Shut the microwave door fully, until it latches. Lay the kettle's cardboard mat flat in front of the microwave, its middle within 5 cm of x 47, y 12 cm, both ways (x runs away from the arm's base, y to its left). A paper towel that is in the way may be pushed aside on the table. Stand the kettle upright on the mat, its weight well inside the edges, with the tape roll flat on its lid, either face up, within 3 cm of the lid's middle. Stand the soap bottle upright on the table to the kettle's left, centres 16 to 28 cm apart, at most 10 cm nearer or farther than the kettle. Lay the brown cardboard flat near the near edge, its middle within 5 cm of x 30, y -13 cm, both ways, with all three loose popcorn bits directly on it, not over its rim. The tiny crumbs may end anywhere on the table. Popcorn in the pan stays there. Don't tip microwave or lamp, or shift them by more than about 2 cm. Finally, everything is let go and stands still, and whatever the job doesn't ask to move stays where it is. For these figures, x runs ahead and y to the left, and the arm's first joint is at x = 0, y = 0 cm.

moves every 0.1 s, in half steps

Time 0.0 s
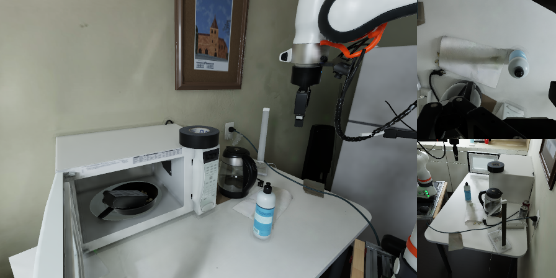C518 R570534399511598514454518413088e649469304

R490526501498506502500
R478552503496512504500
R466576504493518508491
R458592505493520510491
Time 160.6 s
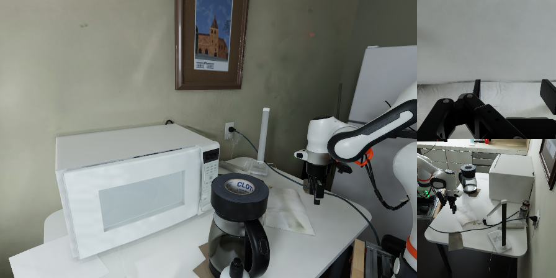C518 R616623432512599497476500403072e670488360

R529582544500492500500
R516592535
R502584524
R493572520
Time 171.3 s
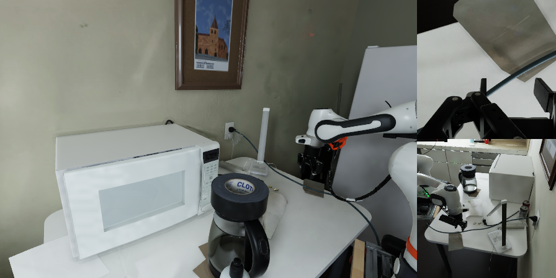C518 R630621483500600502535502406059e679519377

R448454431
R468464442
R472466444496498500500
R473470448
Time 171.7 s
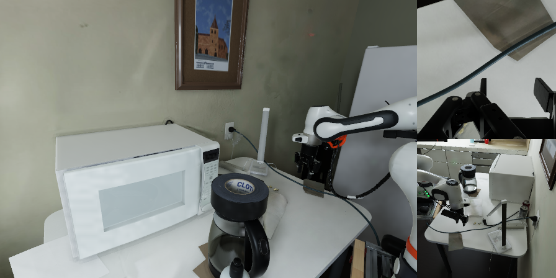C518 R624617477500600502536501407059e679516375

R471470450
R479474459
R482474461498498500500
R486476463
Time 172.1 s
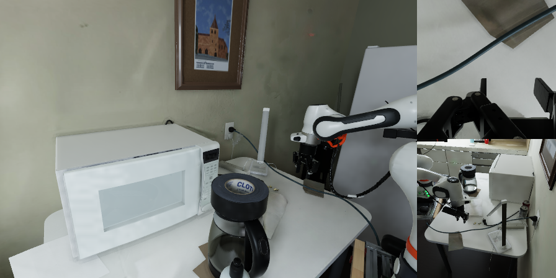C518 R620616474500600501536501407060e679514374

R486476465
R486478465
R486478467
R486478467
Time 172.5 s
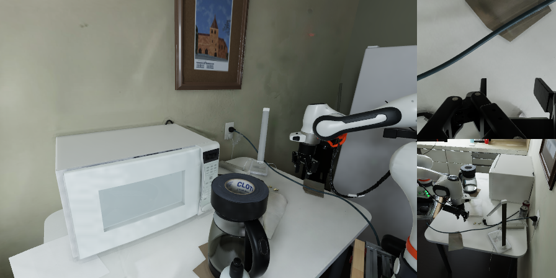C518 R618615472500600501537501407060e680513373

R486478467
R492480471
R496482476
R499484478
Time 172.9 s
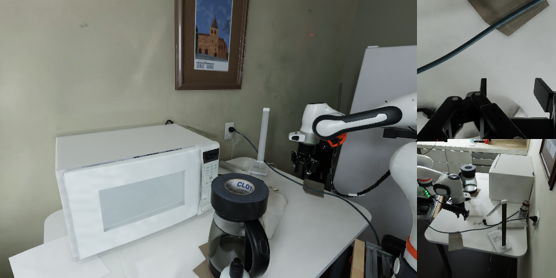C518 R617614470500600501537501407060e679512373

R499484480
R499484482
R499484482
R501486484
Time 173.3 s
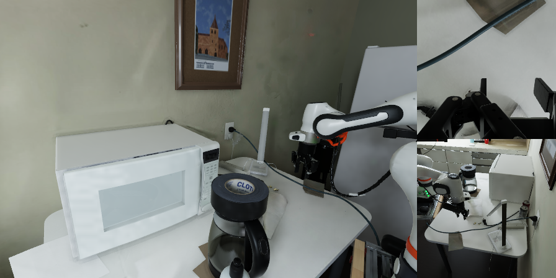C518 R617613469500600500536500407060e679511372

R503490490
R500496496
R500500500
hold
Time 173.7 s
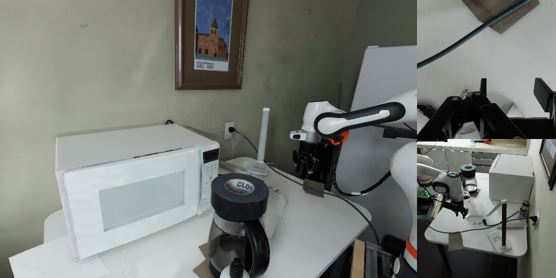C518 R617611468501600500536500407060e679509371

R498504504
R498504504
R500504502
R500504502
R500504502
R500504502
R500504502
R498504502
R498502502
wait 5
R513500521502498502500e506518504
R550498561504496500500e515550513
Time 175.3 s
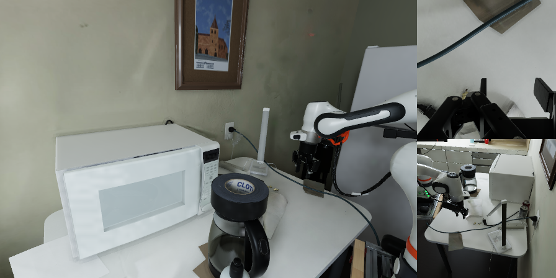C518 R617612469500600501537501407060e680510371

R603506607e525594524
R654528628e530634530
R667552617494502502500e526654534
R631562583492504505500e518642531
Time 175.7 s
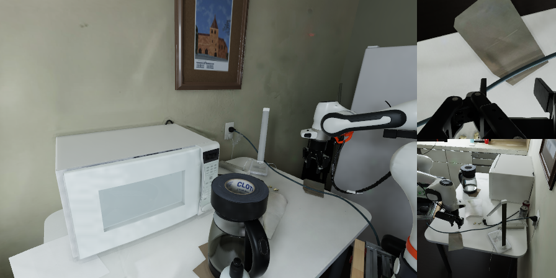C518 R640614484502600503538502408060e683521373

R571552549492504507500e506606526
R520528527494502506500
R497504518
R495486514
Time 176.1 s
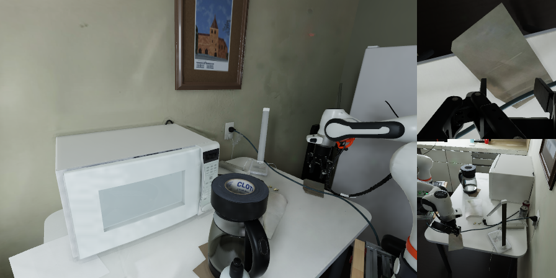C518 R645621487497600500537502407060e685532374

R501480512498500494500
R505482508499500492500
R506488506498500494500
R504496504
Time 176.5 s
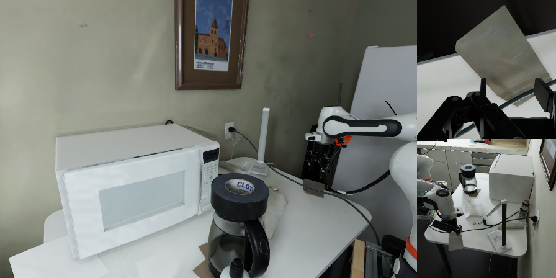C518 R645619488499600500538500407060e684532376

R502500500
hold
hold
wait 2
R502526500
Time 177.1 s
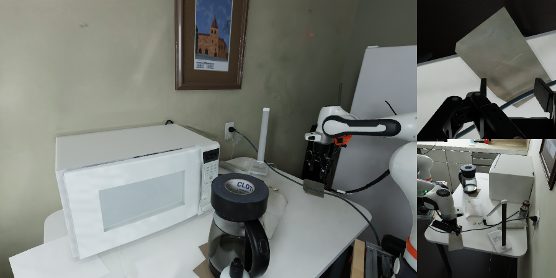C518 R646619489500600499538499407060e683532376

R504554500
R504582502502504500500
R504600506
R497596512504504504500
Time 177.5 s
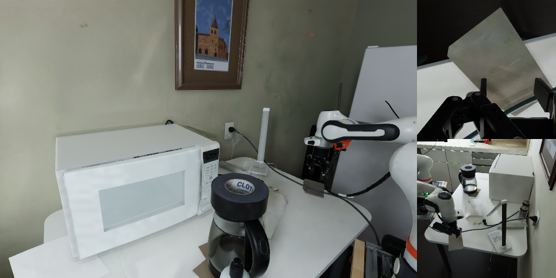C518 R647625487502600498538497408060e683535376

R500500500500500500500
R500500500
R500480502
R504482500
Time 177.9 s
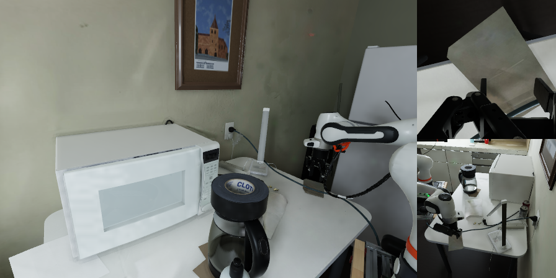C518 R646626488502600498538498408060e683536377

R504488498
R504490498e500490498
R504488498
R504490498
R504490498
R497488492
R489488483
R481486477
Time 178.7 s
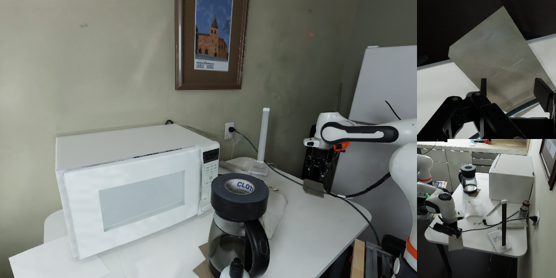C518 R646626488502600499538498408060e683536377

R474486468
R470486462
R471486458
R475486456
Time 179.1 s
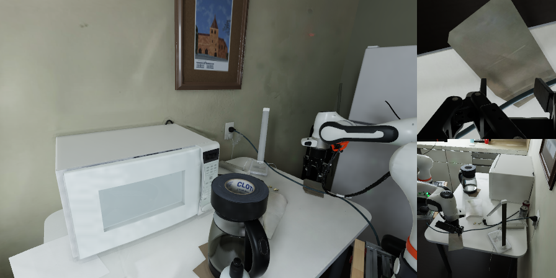C518 R641625486501600498538498408060e684536376

R477484454e514462475
R467478446e516456471
R458472437500502498500
R448468431
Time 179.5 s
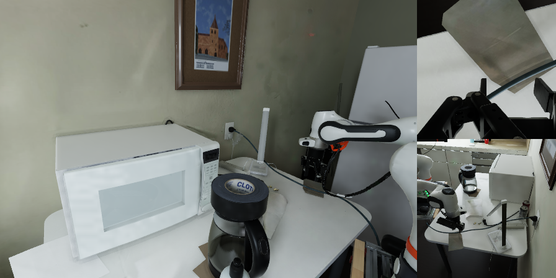C518 R635623481501600498538498408060e685534374

R445466424
R445466420
R445468420500502500500
R449470423
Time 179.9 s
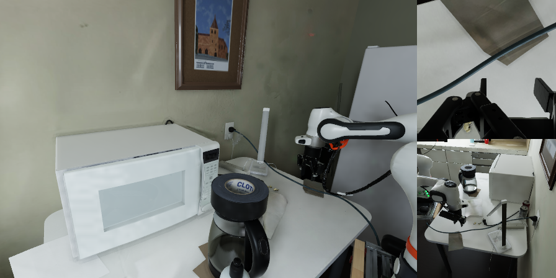C518 R627619474500600499538499408060e686531372

R455474427
R462478435
R477486448
R481488455
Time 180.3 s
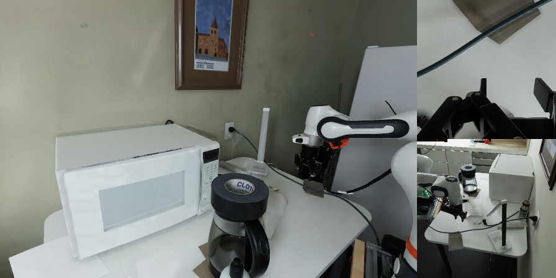C518 R621616468501600499538499408060e687529370

R485490459500502500500
R485490459
R484490461
R486492463
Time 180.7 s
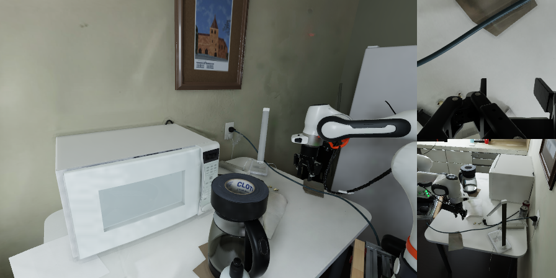C518 R618615465501600500538499408060e687528369

R486492463
R486492463
R488492467
R494494470
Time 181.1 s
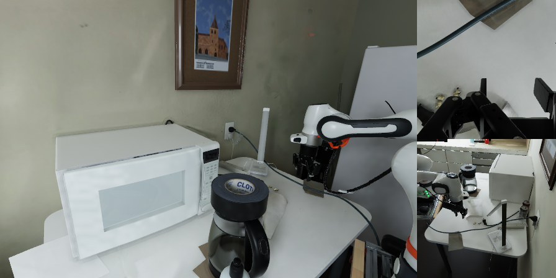C518 R616614464501600500538500408060e688527368

R498496474
R500498476
R500498476
R500498476
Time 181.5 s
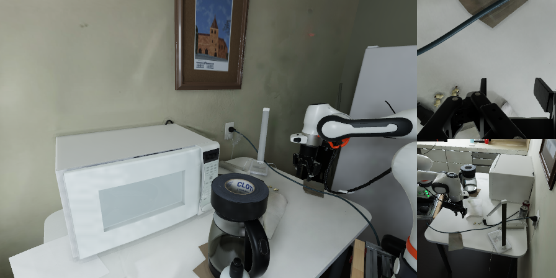C518 R616614463500600499538499407060e688527368

R501498480
R503500488
R502502494
R500504500
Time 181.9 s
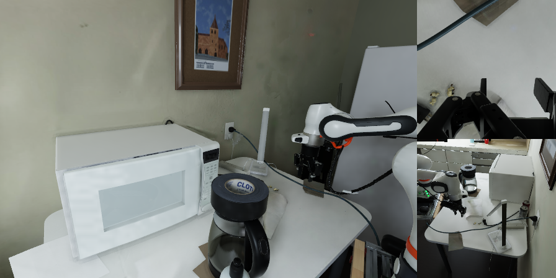C518 R616613460501600499537499407060e688524366

R498506502
R498506504
R498504504
R498502504
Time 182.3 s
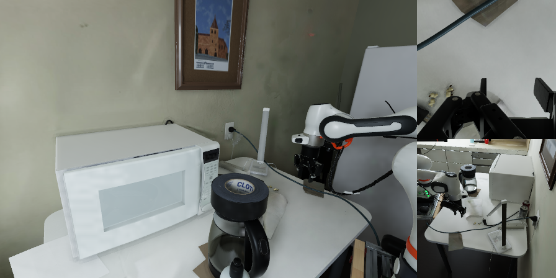C518 R616614460501600499537499407060e688523366

R498500504
R496500504
R496500504
R496500504
R498500504
R498500504
R500500504
R500500504
R500500504
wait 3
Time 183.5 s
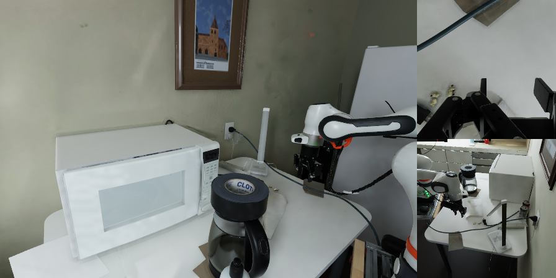C518 R616613461501600500537499407060e688523367

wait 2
R500494500500502502500e504502496
R502472504502506504500e505494488
R503436508506514506500e508482476
R503390510509522511500e511464459
R508344505513528511500e514446439
